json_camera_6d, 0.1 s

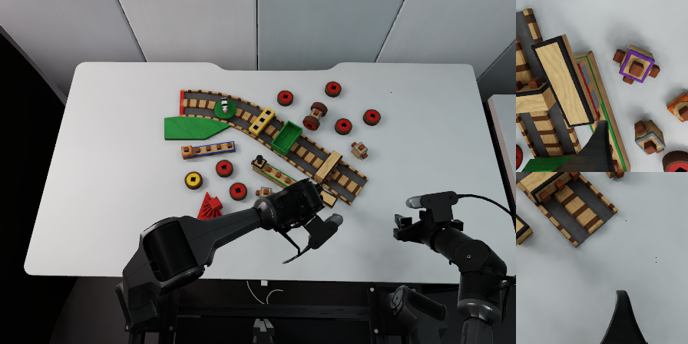R 357 106 799, -9 -22 97, 99 -13 6, 53. L 94 90 848, 7 12 99, -74 67 -3, 73. Camera 954, 0 -37 -93
{"right": {"position": [0.357, 0.106, 0.799], "rotation": [-0.113, -0.966, -0.234, 0.990, -0.131, 0.060], "gripper": 0.053}, "left": {"position": [0.094, 0.090, 0.848], "rotation": [0.664, 0.736, -0.137, -0.745, 0.667, -0.029], "gripper": 0.073}}

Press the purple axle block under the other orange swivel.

{"right": {"position": [0.357, 0.106, 0.799], "rotation": [-0.114, -0.966, -0.232, 0.990, -0.131, 0.060], "gripper": 0.053}, "left": {"position": [0.121, 0.123, 0.886], "rotation": [0.349, 0.928, 0.129, -0.929, 0.361, -0.079], "gripper": 0.073}}
